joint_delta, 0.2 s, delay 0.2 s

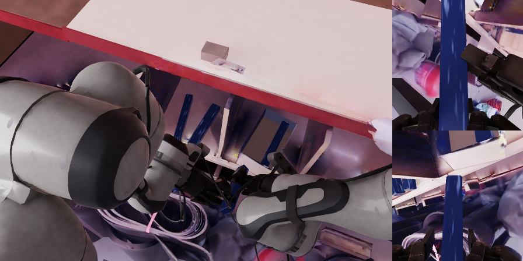R joints -27 36 55 -155 16 200 22, 405 39 132, 23 46 -86, -31 -80 -51, 49. L joints 15 13 -19 -156 -84 132 56, 339 62 148, 3 -79 -62, 32 -58 75, 39. Camera 43 58 1047, 48 16 -86, 33 -95 0

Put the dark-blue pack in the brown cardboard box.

R509517493504499511497451 L501504501503502502501462
